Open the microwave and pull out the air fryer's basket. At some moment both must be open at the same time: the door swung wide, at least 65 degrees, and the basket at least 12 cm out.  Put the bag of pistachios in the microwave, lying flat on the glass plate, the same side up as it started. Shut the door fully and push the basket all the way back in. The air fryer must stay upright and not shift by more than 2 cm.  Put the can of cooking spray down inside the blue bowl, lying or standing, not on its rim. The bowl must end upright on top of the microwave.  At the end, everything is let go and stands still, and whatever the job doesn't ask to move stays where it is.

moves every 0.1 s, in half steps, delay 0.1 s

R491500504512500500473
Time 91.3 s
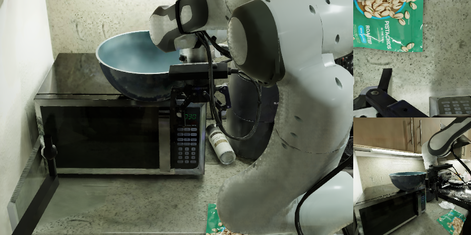C531 R516668516508598481401510511088e544565420

R483502506523498499473
R469502508540498500475
R466500503553498497485
R466496498563498495494
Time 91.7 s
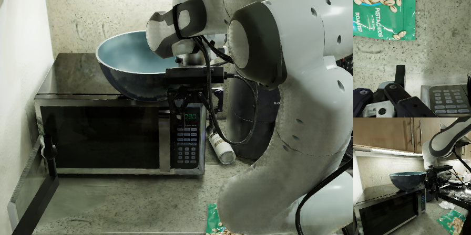C531 R512669519507599492401508510063e544566416

R469494496568498494500
R471494495571498495500
R475494497571500495500
R476494499569500496500
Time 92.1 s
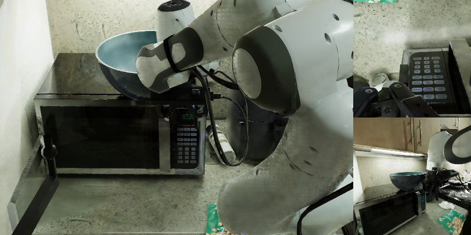C531 R503670521508596528401505510060e543568401

R478494502569500496500
R480492506569500496500
R483492511571500495500
R486492511569500496500
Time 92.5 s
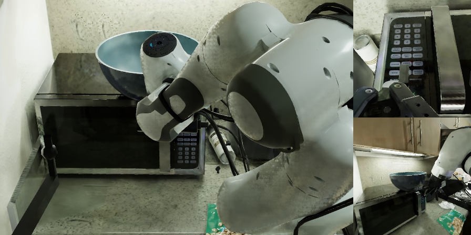C531 R496670522506583555400502509060e538572391

R487490513566502495500
R494488513558502494500
R498486516552504492500
R507482515538504492500
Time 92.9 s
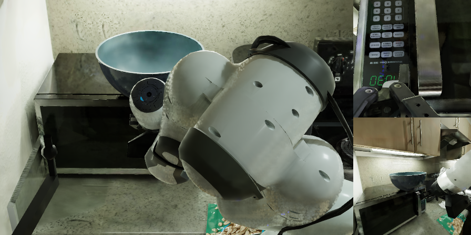C531 R489671522504562578400498507060e521583379

R513480513527504494500
R515480512517504496500
R511484510511502498500
R505488508507502500500
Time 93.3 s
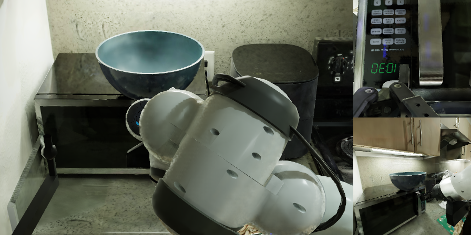C531 R491670523507555583400500508060e514591373

R503492508
R504494507
R503496505
R502496503
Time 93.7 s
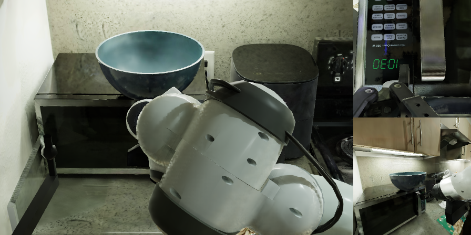C531 R491669524507553584400500509060e512592373

hold
hold
hold
hold
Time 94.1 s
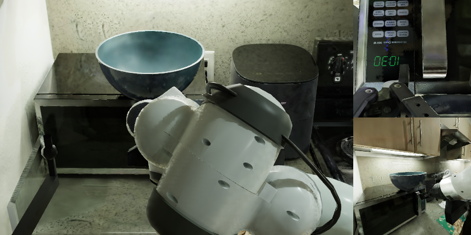C531 R491669524508553585400500509060e511592374

hold
R498520516489502502500
R500538533479504501500
R498558552469506503500
R493570566461506506500
R487570568461506506500
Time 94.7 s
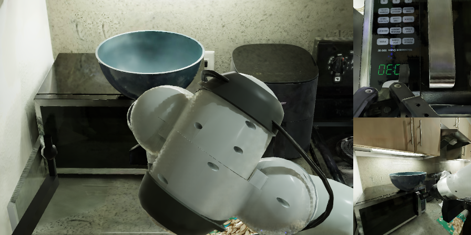C531 R493674529511558581401501513060e509588382

R485566565461504506500
R483552554470500505500
R482540545479498504500
R482528528487498501500
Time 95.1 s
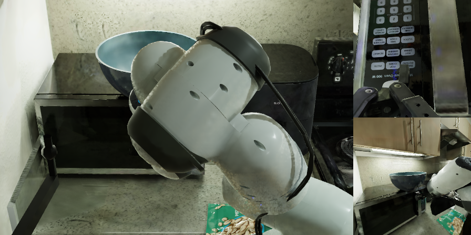C531 R493681537511568572401499516060e507581399

R483516514490496499500
R484506505493496497460
R486500504496496498460
R491500504496496498460
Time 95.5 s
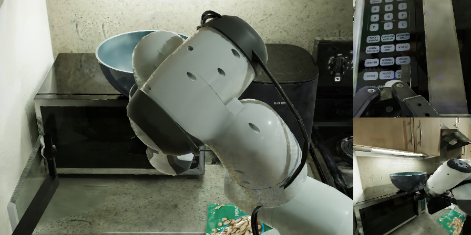C531 R492683539510570571401499516052e506579404

R492500503496496498460
R489500476498498497463
R486500449501502497468
R477500417502504496468
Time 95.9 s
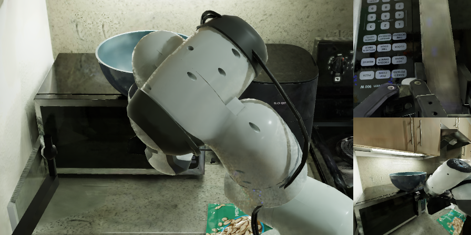C531 R491683538510570570401499515032e507580401

R471500393505504497468
R461500377508504497490
R456500373511504498490
R450498375512504500490
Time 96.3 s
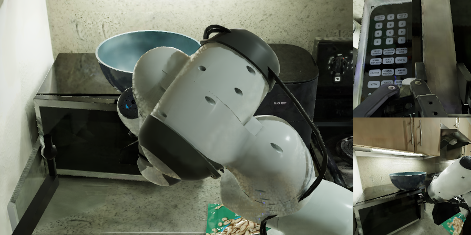C531 R488683524514569571402502518032e512582388

R445498378511502502490
R445498388509502503490
R447498399508502502490
R462498430506500501490
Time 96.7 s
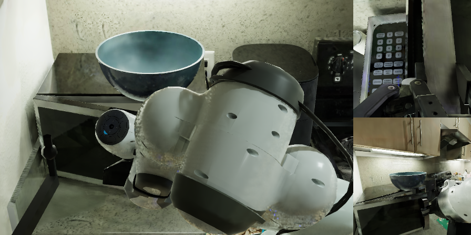C531 R481683509517566573402501521032e519587374

R475498457
R489498479
R493498490
R493498490
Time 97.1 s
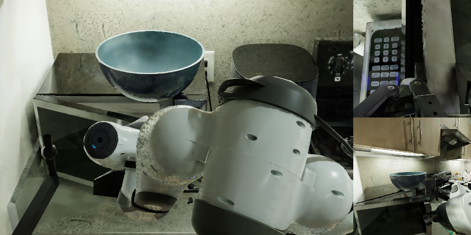C531 R479683505517565575402501521033e522589370

R493498490
R493498490
R495498492
R497498495
